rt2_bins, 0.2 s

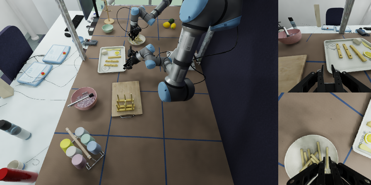R 492 -280 47, 10 6 -99, 86 50 12, 16. L 537 182 79, 75 2 -66, 3 -100 0, 32. Camera 357 1109 1015, 3 -57 -82, -100 -4 -1

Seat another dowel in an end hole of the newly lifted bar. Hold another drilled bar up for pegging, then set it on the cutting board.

0 128 128 122 128 128 128 209 139 106 127 128 130 126 162
